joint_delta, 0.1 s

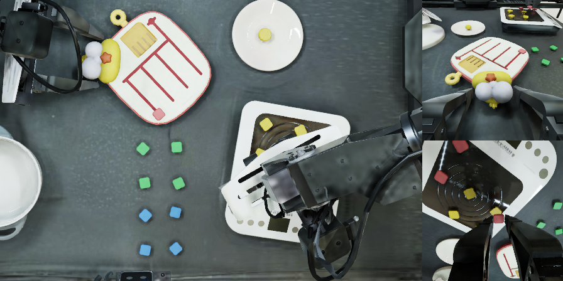R joints 26 4 26 -1 59 -91, -143 -165 78, 1 0 -100, -47 88 -1, 12. L joints 5 20 58 15 -51 -6, -10 58 18, -14 -88 -46, -99 14 4, 55. Camera -114 -1 884, 0 -11 -99, 0 -99 11

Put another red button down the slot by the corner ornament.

R453506483498501436488 L500500500500500500459
